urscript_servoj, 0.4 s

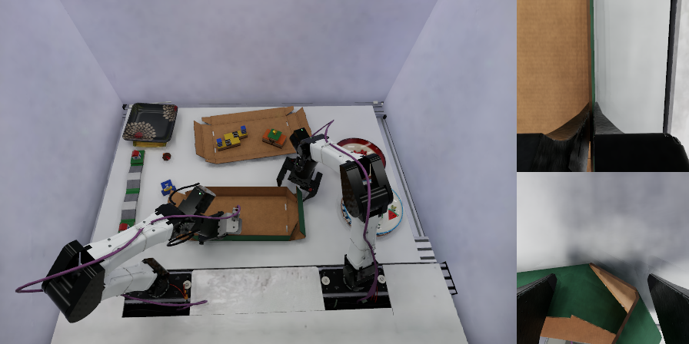R joints 20 114 79 -52 -10 45, 307 -138 26, -2 17 -99, -42 -90 -15, 92. L joints -41 67 33 -30 28 45, 141 111 46, -1 -61 -79, -100 3 -1, 2. Camera -158 4 953, 51 -2 -86, -3 -100 1
servoj([0.3477, 1.9955, 1.3704, -0.9103, -0.1744, 0.7776]) # right
rq_move(0) # right
servoj([-0.7107, 1.1633, 0.5718, -0.5266, 0.4916, 0.7860]) # left
rq_move(248) # left

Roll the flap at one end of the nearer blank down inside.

servoj([0.3400, 1.9572, 1.3622, -0.9317, -0.1819, 0.7632]) # right
servoj([-0.7048, 1.1655, 0.5677, -0.5072, 0.4796, 0.7679]) # left
rq_move(255) # left
